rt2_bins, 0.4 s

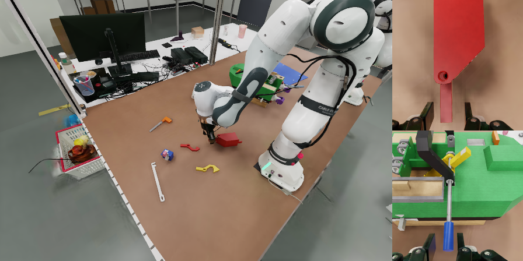R 521 -136 206, -15 66 -74, 97 23 1, 30. L 310 683 37, -13 -20 -97, -87 50 1, 40. Camera -50 1170 752, 47 -48 -74, -66 -75 7

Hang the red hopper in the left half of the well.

0 128 128 128 128 128 128 169 128 128 128 128 128 128 139
